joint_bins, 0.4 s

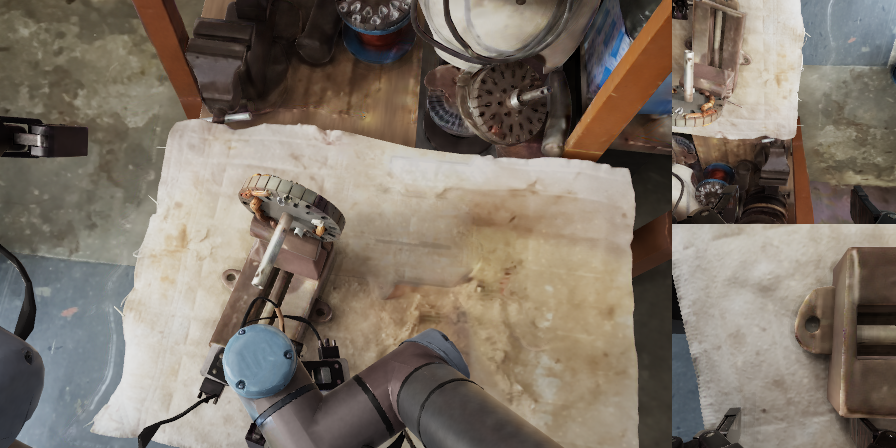R joints 130 -85 138 -144 -90 144, 199 82 16, 0 0 -100, 97 -24 0, 87. L joints 73 -127 111 -103 -82 -15, 371 322 438, 51 -1 -86, -1 100 -2, 88. Camera 75 -14 1010, 38 5 -92, 12 -99 0

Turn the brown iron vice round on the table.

136 136 117 129 128 153 254 128 128 128 128 128 128 255
